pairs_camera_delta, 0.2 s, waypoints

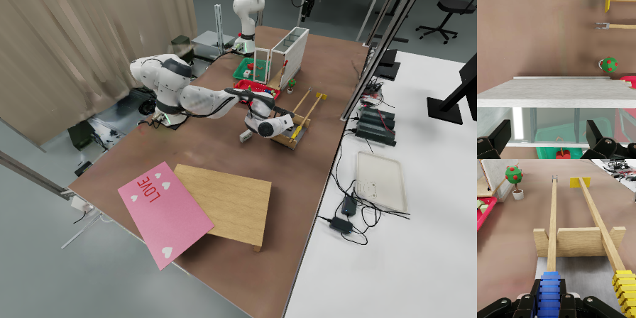R 279 -211 1144, 46 -22 86, 84 43 -33, 24. L 425 -888 1205, 2 58 81, -52 70 -49, 87. Camera 864, -2 -59 -81

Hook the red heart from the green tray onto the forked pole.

R: position x=-1 y=-18 z=-24 rotation rx=-0.5 ry=-0.3 rz=+0.5 grip=-24 | L: position x=-1 y=+0 z=+0 rotation rx=+0.1 ry=+0.1 rz=-0.3 grip=+1
